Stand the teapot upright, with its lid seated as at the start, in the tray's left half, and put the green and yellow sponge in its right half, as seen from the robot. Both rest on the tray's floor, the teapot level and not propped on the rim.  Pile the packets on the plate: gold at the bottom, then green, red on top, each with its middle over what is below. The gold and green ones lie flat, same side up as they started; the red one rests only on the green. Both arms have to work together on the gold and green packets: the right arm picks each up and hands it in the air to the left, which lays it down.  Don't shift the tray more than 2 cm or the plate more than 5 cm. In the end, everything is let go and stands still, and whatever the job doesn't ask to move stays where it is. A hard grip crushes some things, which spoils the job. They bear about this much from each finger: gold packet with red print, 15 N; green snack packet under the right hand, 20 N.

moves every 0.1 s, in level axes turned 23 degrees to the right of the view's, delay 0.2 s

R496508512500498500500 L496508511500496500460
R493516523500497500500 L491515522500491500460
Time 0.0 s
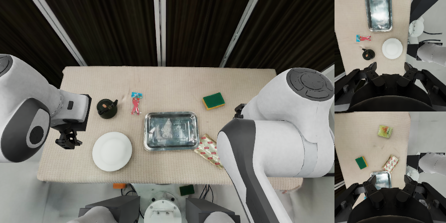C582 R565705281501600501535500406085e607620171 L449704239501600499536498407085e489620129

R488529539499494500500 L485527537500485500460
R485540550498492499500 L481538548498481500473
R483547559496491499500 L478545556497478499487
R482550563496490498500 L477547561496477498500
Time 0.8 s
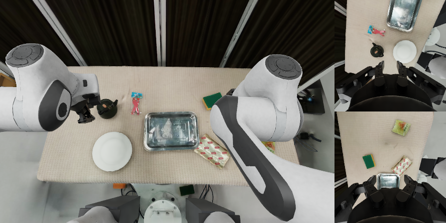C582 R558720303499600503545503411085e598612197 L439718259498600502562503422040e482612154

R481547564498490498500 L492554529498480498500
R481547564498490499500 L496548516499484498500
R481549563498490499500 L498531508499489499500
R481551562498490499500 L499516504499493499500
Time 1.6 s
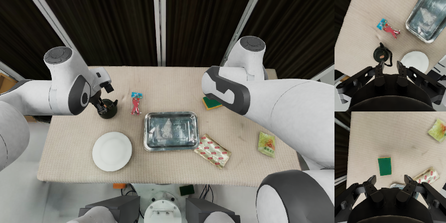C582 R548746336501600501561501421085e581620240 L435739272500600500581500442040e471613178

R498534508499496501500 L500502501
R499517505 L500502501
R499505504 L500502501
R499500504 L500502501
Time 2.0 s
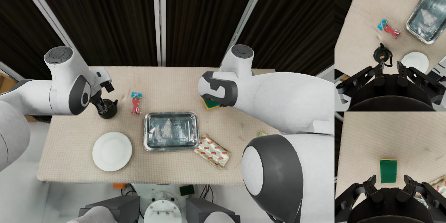C582 R547761340501600500566499425085e577627251 L435739272500600501582501443040e471613178

R499500503 L500502501
L500502501
R499502499 L500502501
R499503499
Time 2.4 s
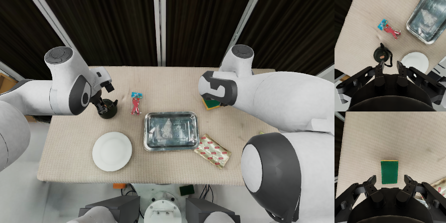C582 R547761341501600501566500425085e577628252 L435739272500600501582501443040e471613178

R499503498
R499503499
R499502499
hold
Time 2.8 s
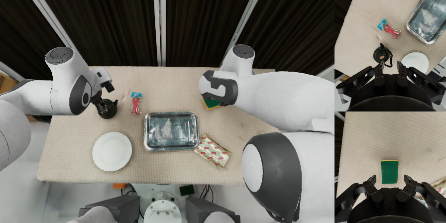C582 R546761341500600501566500425085e577628252 L435739272500600501582501443040e471613179

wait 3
R500510501 L499513499499502500500
R499520502500501500500 L499526499499503500500
R498529502 L499536499499503500500
R498534503 L499542498499503500500
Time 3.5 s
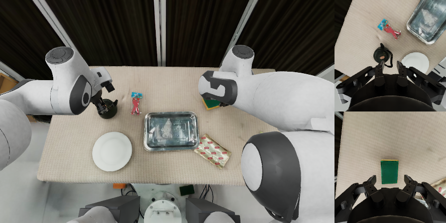C582 R546762341500600500566500425085e577629253 L435740273500600501582500443040e471613180

R498533504 L499532497499503500500
R498531504 L499519497
R498520504 L498506497
R498510505 L497498498
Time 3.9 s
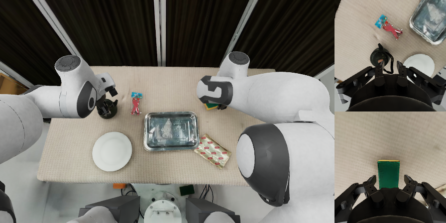C582 R546770340500600499566499425085e575632256 L435749273501600500582499443040e468615186

R498502504501501500472 L497495498501503501460
R498497504502501501472 L497496497501502501460
R498497503502501501475 L498496497500502501463
R499498501501501500490 L498497496500501501478
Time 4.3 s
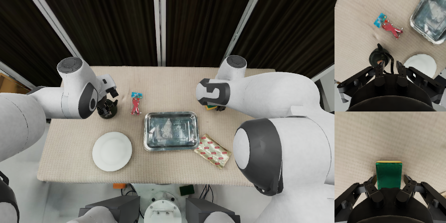C582 R546776340500600499566499425082e574635260 L435752273501600500581499442037e467616188

L499497496500500500492
L500498496500500500494
L500498496500500500494
L500498497500500500494
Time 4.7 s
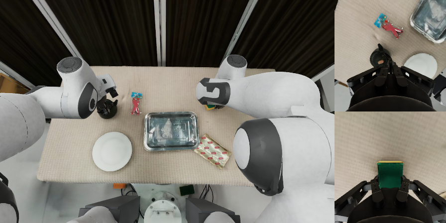C582 R546775341500600499566499425057e574635260 L435752273500600500580500441006e467616188

L500498498
L501498499
hold
L501499501
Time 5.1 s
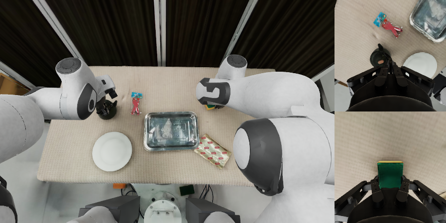C582 R546775341500600499566500424057e574635260 L435751272500600500580500440006e467615187

R500483499 L499491503
R500467498 L497484504
R495460487500511500500 L496476505
R492457474499522500500 L494471506
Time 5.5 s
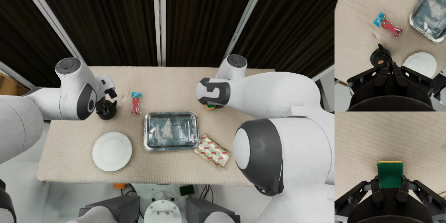C582 R546774342500600500565500424057e574634259 L434751272500600500580500440006e467615186

R488469461499531499500 L498469507
R487481452499535499500 L502470508
R487492448498537499500 L512476507
R488498449499539500500 L522481507
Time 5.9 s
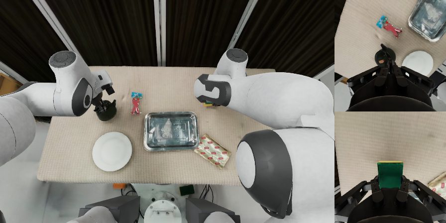C582 R542764338500600501547501412057e575629252 L433743272499600500580501440006e469614182

R489499453500539501500 L534488506
R490499455500540501500 L542492506
R490497456500540501500 L547496504500497498494
R489496456500540501500 L548497502500497498494
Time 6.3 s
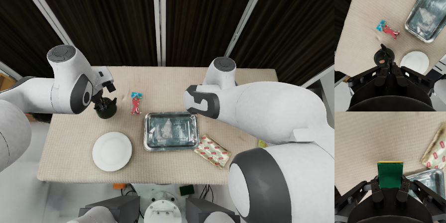C582 R537764326501600500513500401057e573625245 L436738273499600500579501439006e472613178

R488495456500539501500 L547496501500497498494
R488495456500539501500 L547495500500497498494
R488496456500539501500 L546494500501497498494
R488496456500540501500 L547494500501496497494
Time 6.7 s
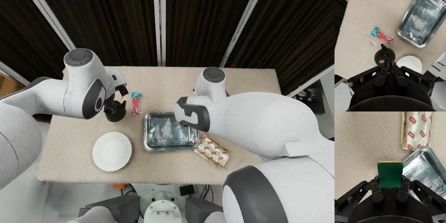C582 R531765312501600500467500406057e571622239 L449737274498600499579501438006e475612176

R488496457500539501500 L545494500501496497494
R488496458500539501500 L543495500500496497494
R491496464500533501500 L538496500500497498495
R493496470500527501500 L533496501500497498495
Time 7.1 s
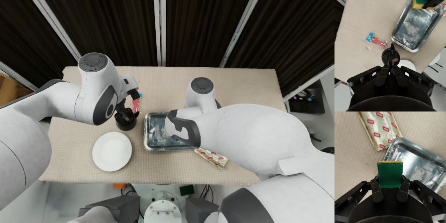C582 R526765299501600500432501427057e570620233 L461735273498600500579501439005e478612173

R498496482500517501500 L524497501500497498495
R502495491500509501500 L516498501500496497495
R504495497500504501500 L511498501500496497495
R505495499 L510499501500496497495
